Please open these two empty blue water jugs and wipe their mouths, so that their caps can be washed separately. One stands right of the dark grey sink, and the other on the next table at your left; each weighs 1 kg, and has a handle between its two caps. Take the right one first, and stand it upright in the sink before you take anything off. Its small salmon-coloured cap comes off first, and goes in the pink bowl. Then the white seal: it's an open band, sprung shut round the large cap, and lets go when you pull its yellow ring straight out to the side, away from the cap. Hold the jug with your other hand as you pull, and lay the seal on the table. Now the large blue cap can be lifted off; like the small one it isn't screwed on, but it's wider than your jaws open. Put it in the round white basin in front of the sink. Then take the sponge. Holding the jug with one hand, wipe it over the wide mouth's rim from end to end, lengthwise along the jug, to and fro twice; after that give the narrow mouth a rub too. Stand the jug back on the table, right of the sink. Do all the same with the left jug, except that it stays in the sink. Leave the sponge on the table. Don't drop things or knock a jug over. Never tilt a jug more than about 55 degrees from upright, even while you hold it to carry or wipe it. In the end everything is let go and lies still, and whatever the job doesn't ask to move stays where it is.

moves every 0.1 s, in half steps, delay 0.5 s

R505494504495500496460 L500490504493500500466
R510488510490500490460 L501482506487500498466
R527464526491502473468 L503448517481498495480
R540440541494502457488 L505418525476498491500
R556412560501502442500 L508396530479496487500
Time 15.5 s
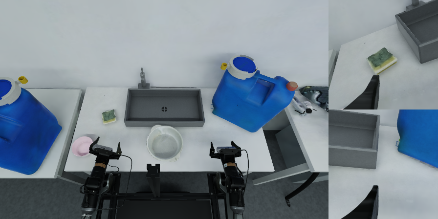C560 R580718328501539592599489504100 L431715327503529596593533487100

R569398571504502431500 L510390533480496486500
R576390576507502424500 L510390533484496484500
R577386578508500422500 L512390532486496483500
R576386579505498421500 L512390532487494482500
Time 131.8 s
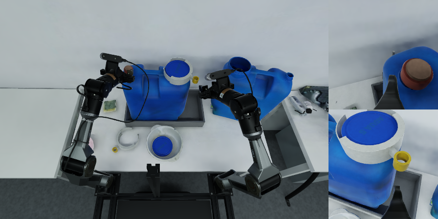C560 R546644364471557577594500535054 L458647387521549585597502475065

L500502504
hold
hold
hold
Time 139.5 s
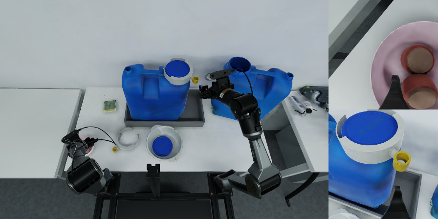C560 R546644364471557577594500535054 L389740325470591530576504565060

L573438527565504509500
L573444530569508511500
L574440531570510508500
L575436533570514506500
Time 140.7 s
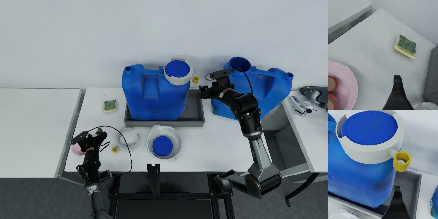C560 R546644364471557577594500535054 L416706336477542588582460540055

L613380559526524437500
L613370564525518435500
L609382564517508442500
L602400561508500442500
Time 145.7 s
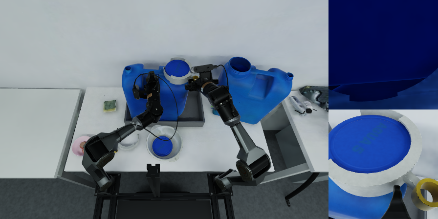C560 R536653380480557580597500525047 L485658394487502599500400502016

L498492497
L498494497
L498494497
L499494498
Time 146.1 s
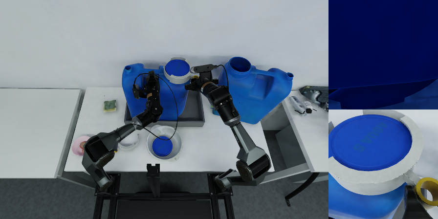C560 R536653380480557580597500525029 L485658394487502599500400502016

L499494498
L499494498
L499496498
L499494498
L499496498
L499496498
L499496498
L499496498
L499496498
L499496498
L499496498
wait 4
R511502491502500499490
R523502484504500500490
R552502465510500501490
R577502449513502502490
R598500434514502501490 L493500504
R611498424516504500490 L482504508498496497490
R617496423517504497490 L465506511499490494490
R610492422518504499490 L459502510500486496490
R583486436516500500490 L466500508499488498490
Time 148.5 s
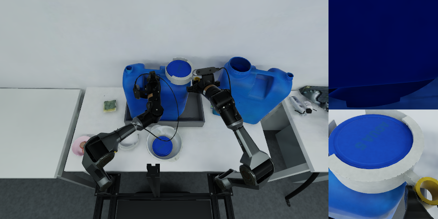C560 R539654377477554581597501526028 L487658393489501599502400502016

R552482454514498501490 L483498503500494504490
R521486476509498504490 L514504496500504507490
R502488487506496503490 L537504492499512505490
R494488490505496501490 L538502494499514503539
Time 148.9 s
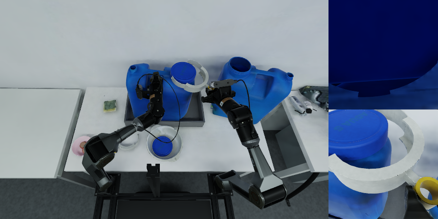C560 R556655367478547585597501524028 L490658393493502600500400502016

R495488491505496501490 L532500495501512502539
R495488491 L522502499501508502528
R493486492 L523518503496506505508
R494488494 L520526502493506504500
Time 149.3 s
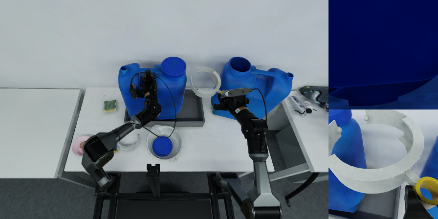C560 R566655361479543588597499523028 L481658395482502598499400502016

R496492498 L517524502495504503500
R496494498 L517522502495504503500
R499496498 L511522503495502503500
L503520505
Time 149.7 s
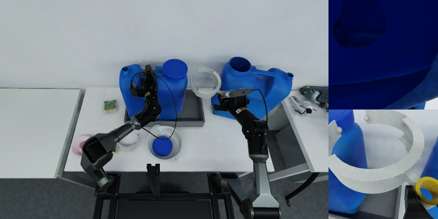C560 R566655360478542588597500524028 L482654393484499599498400498054

L497518506
L494518506
L494514506
L493512504
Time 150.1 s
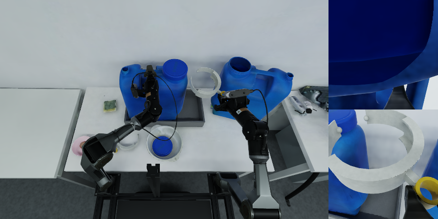C560 R565654359477541588597500525028 L484654393487499599498400498054

L495508503
L497506502
L497506502
L497504502
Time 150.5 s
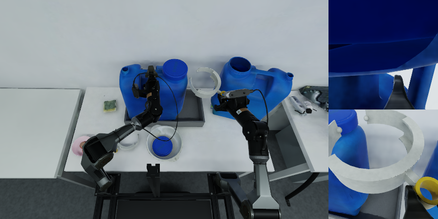C560 R565653359477541588597500525028 L485655393488499599499400499054

L497502502
L498502501
hold
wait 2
R503504489497502499490 L499500487
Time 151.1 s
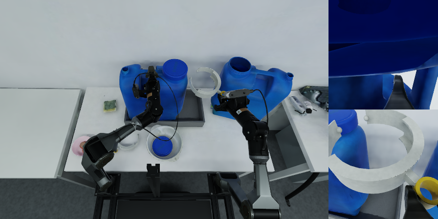C560 R565653359477541588597500525028 L485656393487500599499400500054

R503508477496504500490 L500500472
R509520444489508502490 L500500452
R512536417482510501490 L498490432
R527560394475516501490 L495484411501502495500
R542578385472522500490 L494482397500504493500
R562602399472532500490 L486490383500510500500
R574618416472538500490 L475496373501514506500
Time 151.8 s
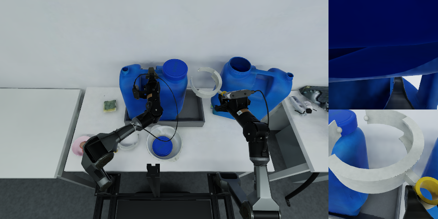C560 R566653357478540589597500523028 L486658392488502599501400502054

R584624433472546500490 L444514396508516526500
R588630444470550501490 L415528422517516541500
R590630448469556502490 L389540444522514554500
R590630448467558503490 L381544451526514561500
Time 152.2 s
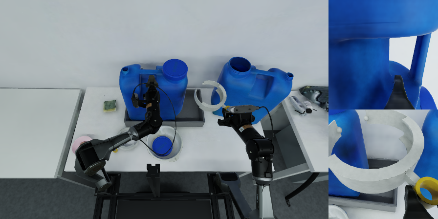C560 R570659341486547587599503514028 L486658379491502600502400503054

R587626447463560508490 L373546460524506565500
R585622446460560511490 L367546466522498566500
R578614450457556518490 L381554481514492568540
R572612453453552523490 L396564491506486570540
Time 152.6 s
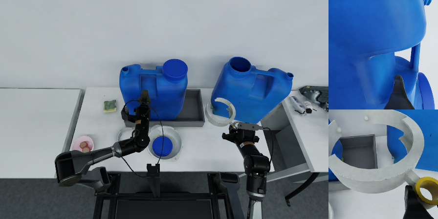C560 R582678329506558581599504489028 L477663362500500600518402500054

R551620461455538526490 L417576509492486570532
R531628466459528529490 L426584520481484567512
R513624474467516523490 L434590538472486563500
R504614484476508518490 L439596554465488559500
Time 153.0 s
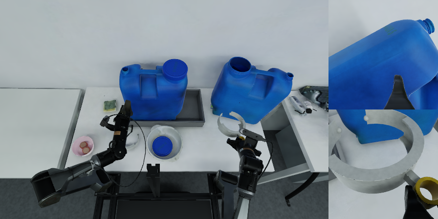C560 R596697322528572564590504456028 L454673357503490599552415490061

R499596491487502510506 L441606566458492555500
R499582494493500504500 L440608572454496552500
R498574497 L438602577454504548500
R498572497 L436600581453508543500
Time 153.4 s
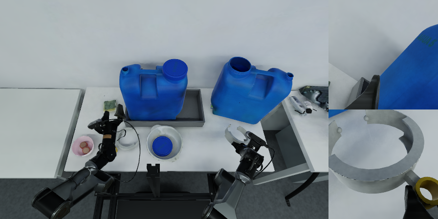C560 R605715316529587539577503437028 L438686358496496600580440501099

R498572497493498504500 L445590576461512536500
R494574494491498508500 L451580567467514531500
R489572488485498511500 L465554551478512522500
R486566483482498513500 L476532539486510515500
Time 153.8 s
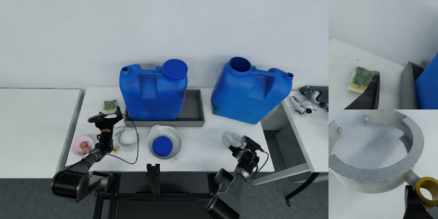C560 R605730315526591533576502435028 L427707368487522597594471519099

R485550481484500512500 L489510525495506507500
R484536480487500510500 L496496516
R483528478489498509521 L500490512
R483524478486498508521 L502488511
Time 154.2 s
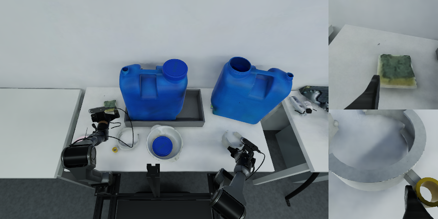C560 R607738317527590535576503435028 L417723378486543589598495518099

R484520480488498507513 L499488510
R486516483491498508500 L499486510
R489514485491498505500 L501488509
R492510491495496503500 L501492506
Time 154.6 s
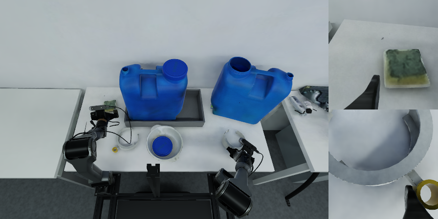C560 R607743317525591533575503434031 L415728381487548587599500515099

R497504495 L500494504
L501496502
hold
hold
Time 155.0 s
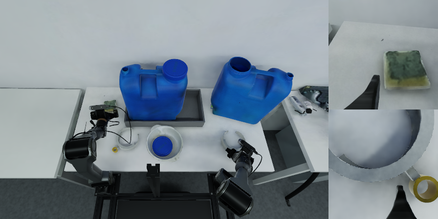C560 R606745315523593530576503435047 L415727382487547587599501514099

hold
R500486500502502499500
R500474500502502496500
R500444500504502495500
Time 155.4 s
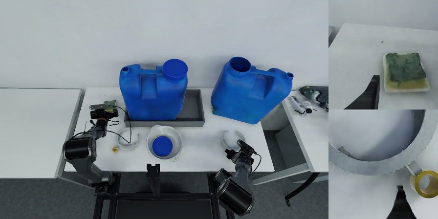C560 R605746314521593529577502436047 L415726382487547588599501514099

R505412504506500494500
R495394512508492493540
R483388514508484493540
R464402526518468487538
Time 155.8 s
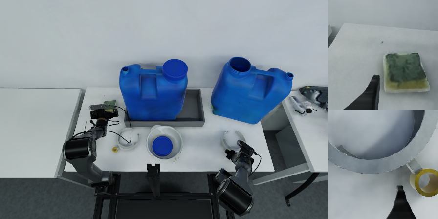C560 R604745314520594528576503435047 L415726382487546588599500515099

R447416536527456482518
R434426545533446481507
R428424551535442484500
R420416558531440489500
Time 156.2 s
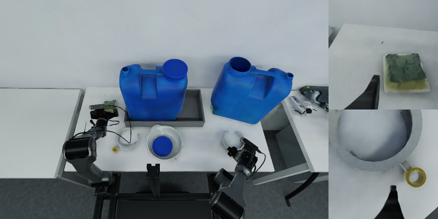C560 R604733314522593530576503435071 L415726382487546588599500515099

R413408562528438493500
R399396570526436497500
R396392572524436498500
R389386576521440500500
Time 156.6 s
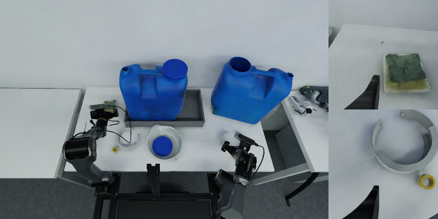C560 R596720320520585548590503457099 L415726382487546588599500515099

R387384580519446501500
R385378585521452504500
R389376587522458506500
R393378587523462508500
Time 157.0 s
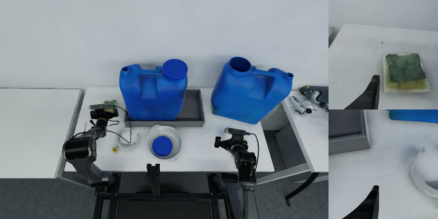C560 R581707329502577563600504492099 L415726382487546588599500515099

R394382584524464509500
R400388583525464511500
R405388583525466511500
R411390586529468511500
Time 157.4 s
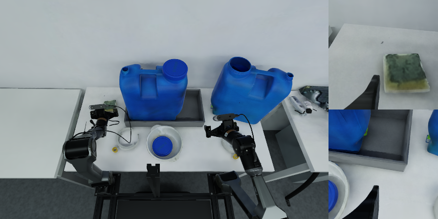C560 R563689342482572567597504523099 L415726382487546588599500515099

R419386588532468511500
R429394581534472510500
R437402571532474511500
R457424553526482508500
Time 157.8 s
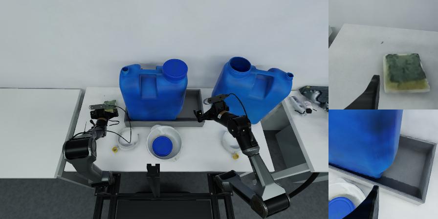C560 R547673356466565567591505541099 L415726382487546588599500515099

R471442538520488507500
R486462520515494505500
R494472510509498504500
R500478507508502502500
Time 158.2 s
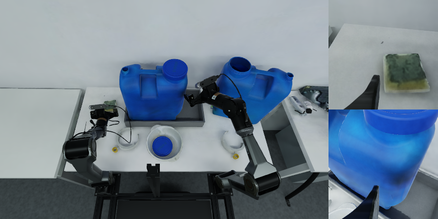C560 R534659370450554568582503558099 L415726382487546588599500515099

R501480506506502503500
R500480504506502503500
R500482504506502503500
R500484504
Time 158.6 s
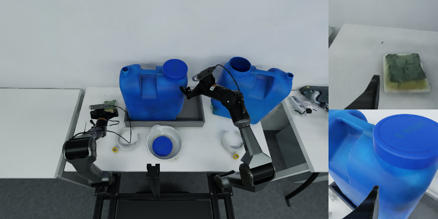C560 R529653375444548567577501564099 L415726382487546588599500515099

R501488502
R500494500
hold
hold
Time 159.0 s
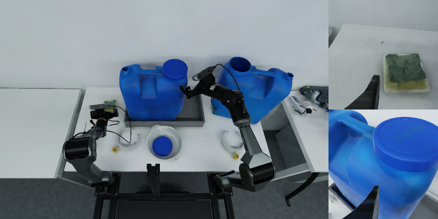C560 R529652376444547568577500564099 L415726382487546588599500515099

hold
hold
R491502508
R481504518
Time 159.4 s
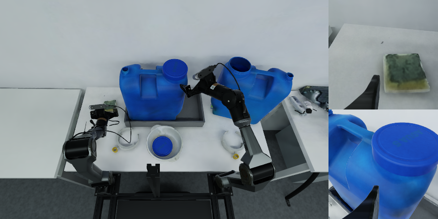C560 R529650376444545569577500563099 L415726382487546588599500515099

R462510538
R447516556
R452518553
R462516543
R477512527
R482506520
R488504511
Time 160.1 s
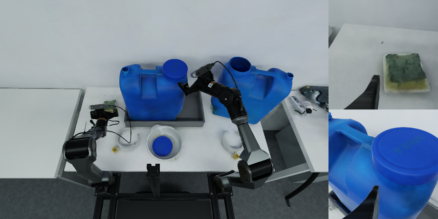C560 R526650380443544569577501563099 L415726382487546588599500515099

R493504508
R497504506
R497504506
R497504506
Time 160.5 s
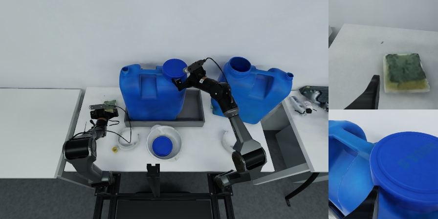C560 R520653386443545569577501563099 L415726382487546588599500515099

R496504505
R498504501
R501506497
R501504497499498498481
R501504497499498498481
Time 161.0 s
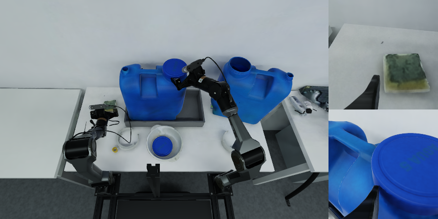C560 R520653387443545569578501563099 L415726382487546588599500515099

R501506497500498500482
R501506497499498498483
R502506499499498498483
R501506497
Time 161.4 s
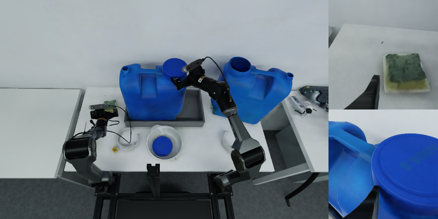C560 R519653388444544570578500563099 L415726382487546588599500515099

R501506497
R500498496
R501490497
R501478497
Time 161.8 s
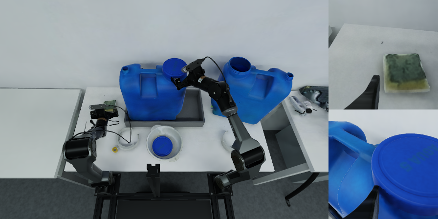C560 R519653388444544570578499563098 L415726382487546588599500515099

R501466497
R502448496
R504430495
R503420494505502504490
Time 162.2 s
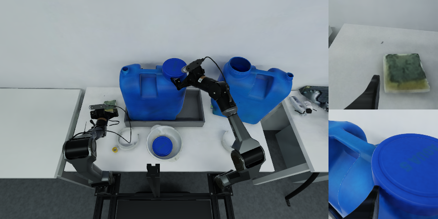C560 R519653387443544569577499564098 L415726382487546588599500515099

R503418494507502505490
R503440494507502505490
R505466493505502504490
R504484495
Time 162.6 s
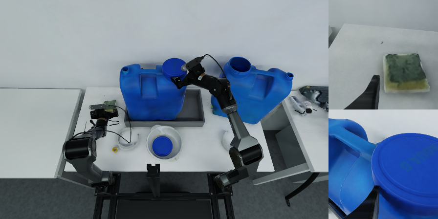C560 R519651388444549567576500565098 L415726382487546588599500515099

R504488495
R504488495
R504488495
R504488495
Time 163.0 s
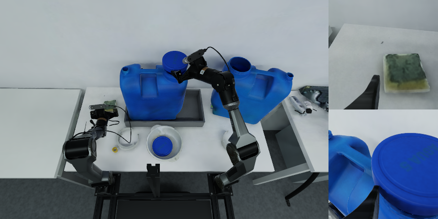C560 R519642388443545568576500565098 L415726382487546588599500515099

R504488495
R502490496
R502492496
R501494497
R501494497
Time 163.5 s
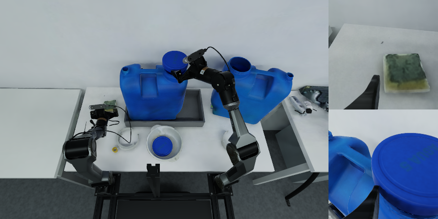C560 R519641388443545568577500564098 L415726382487546588599500515099

R501496497
hold
hold
hold
hold
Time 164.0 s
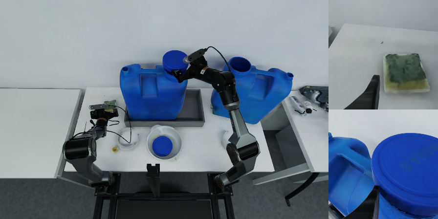C560 R519641388443545569577500564098 L415726382487546588599500515099

hold
R502502487497502499490
R504502475
R512504440495502499490
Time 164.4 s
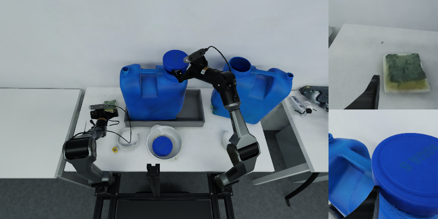C560 R520640387443544569577500564098 L415726382487546588599500515099

R518504411492502498490
R524504382492502498490
R529504366493502500490
R528506357494500501490
R527506355495498503490
R519528362495492503490
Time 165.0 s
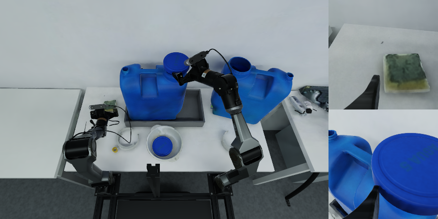C560 R521640381444546569578500563098 L415726382487546588599500515099

R513548367494486501490
R495596399491482496490
R481628428488482491490
R464650458488482486490
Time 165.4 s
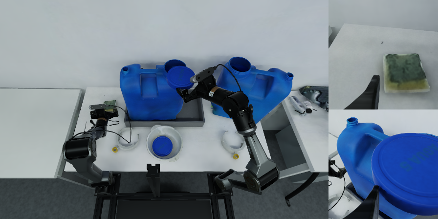C560 R525639358443547568577502563098 L415726382487546588599500515099

R457656474487484485490
R453656483487484485490
R453654483487484485490
R452652484488484484490
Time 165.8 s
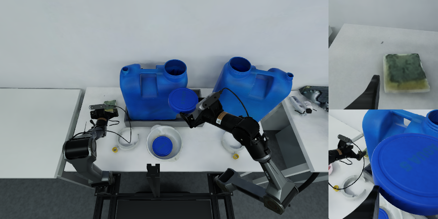C560 R526648336438550561572505570098 L415726382487546588599500515099

R448658486486484483490
R456652491487488482490
R465646495489492485490
R476636498492494491490
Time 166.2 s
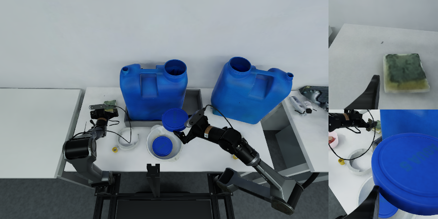C560 R521674330438561549565505576098 L415726382487546588599500515099

R483632503495498491490
R487612505496500493490
R489594504
R491572505
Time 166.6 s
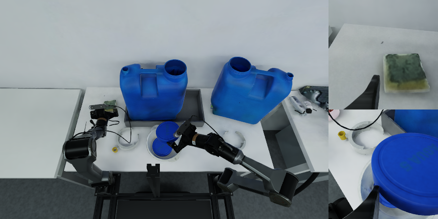C560 R514699327441570539559505581098 L415726382487546588599500515099

R495560503
R497550502
R498546501
R498532501
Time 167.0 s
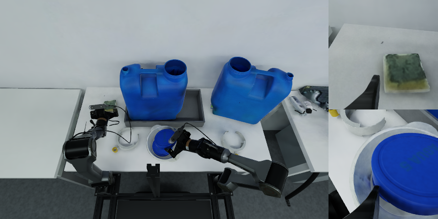C560 R512719327444575536558504581098 L415726382487546588599500515099

R500520500
R500512500
R501512502
R503512501498500497514
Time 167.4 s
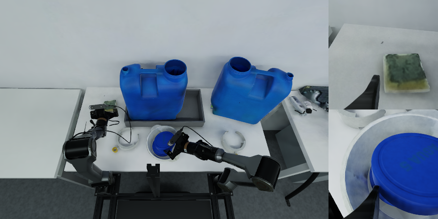C560 R511728327444574536558504581098 L415726382487546588599500515099

R503512501
R502510499
R502506499
R502504499
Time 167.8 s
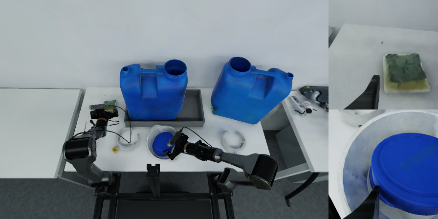C560 R511729327443574536558504582098 L415726382487546588599500515099

hold
hold
hold
hold
